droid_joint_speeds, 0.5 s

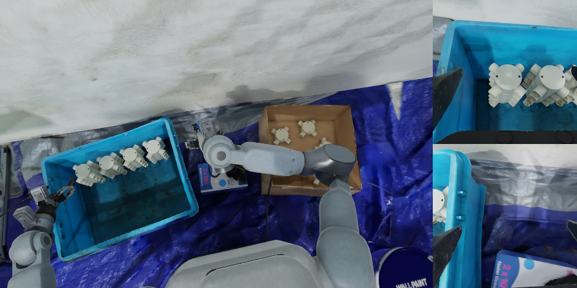R joints -10 64 -41 106 118 -27 82, 500 16 347, 48 13 -87, 16 -99 -6, 101. L joints 109 -32 -63 -96 -68 24 7, 439 577 326, 78 1 -63, 12 -99 13, 101. Camera 162 28 1364, 28 -6 -96, -21 -98 0

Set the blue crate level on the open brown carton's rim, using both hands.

[0.27, 0.37, -0.28, -0.26, 0.16, 0.27, 0.07, 0.00, 0.08, 0.08, -0.11, 0.29, 0.00, -0.06, 0.28, 0.00]
